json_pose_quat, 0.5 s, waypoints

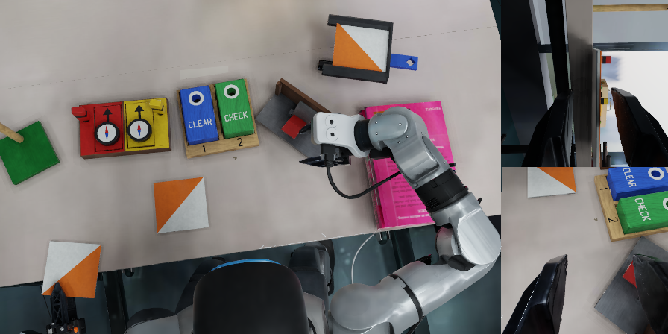R 286 -114 142, 11 75 -65, 99 -12 3, 47. L 95 360 1, 99 11 0, 0 0 100, 28. Camera 81 0 921, 22 -2 -97, -10 -100 0
{"right": {"position": [0.286, -0.114, 0.142], "rotation": [0.267, -0.677, -0.607, -0.319], "gripper": 0.047}, "left": {"position": [0.095, 0.360, 0.001], "rotation": [0.472, 0.473, 0.527, 0.526], "gripper": 0.028}}

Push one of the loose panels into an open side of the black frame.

{"right": {"gripper": 0.048}, "left": {"position": [0.096, 0.361, 0.002], "rotation": [0.473, 0.472, 0.526, 0.527], "gripper": 0.000}}
